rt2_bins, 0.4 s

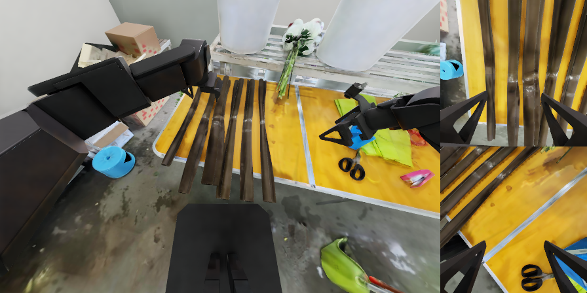R 471 -345 136, 36 28 -89, 61 -80 -1, 99. L 643 86 124, 17 -3 -98, -18 -98 0, 99. Base. Camera 217 23 456, 50 0 -86, 0 -100 0

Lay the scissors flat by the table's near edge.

0 113 108 114 116 142 184 2 128 128 128 128 128 128 2 128 128 128
